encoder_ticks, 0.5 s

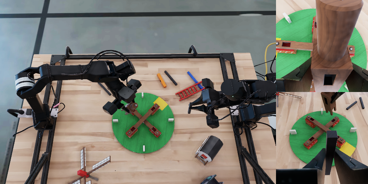R joints 0 46 43 -34 1 1, 5 -189 214, 2 80 -59, 100 -3 0, 10. L joints 18 101 76 -43 34 52, 30 61 140, -44 -45 -78, -75 66 4, 34. Camera -297 26 1022, 41 0 -91, -1 -100 -1
2048,2576,2539,1663,2060,2055,10,2256,3193,2909,1553,2433,2641,34

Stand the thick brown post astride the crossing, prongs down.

2048,2576,2539,1663,2060,2055,0,2254,3266,2847,1884,2622,2549,0
